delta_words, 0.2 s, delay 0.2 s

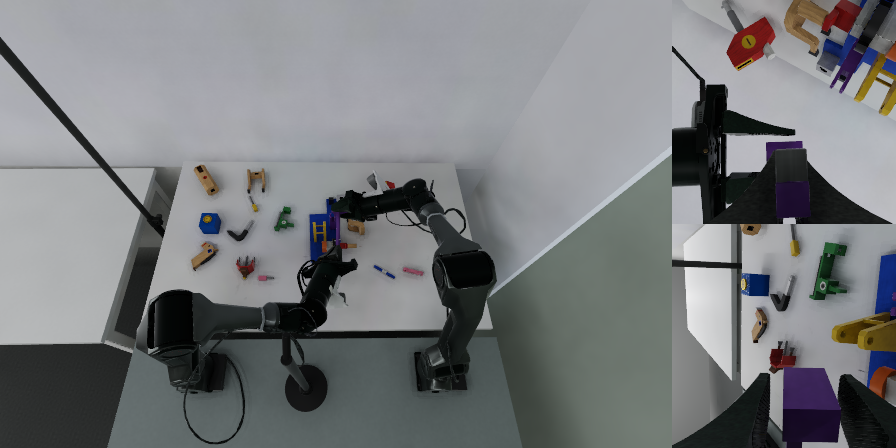R 22 797 499, -84 52 13, 53 85 4, 41. L 13 796 379, 28 37 89, -85 53 5, 8. Camera 980, 1 87 50, 100 -1 0

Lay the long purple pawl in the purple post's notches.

R right 17 up 8 near 2 tipaway 0 open 1 L right 0 tipaway 0 close 8
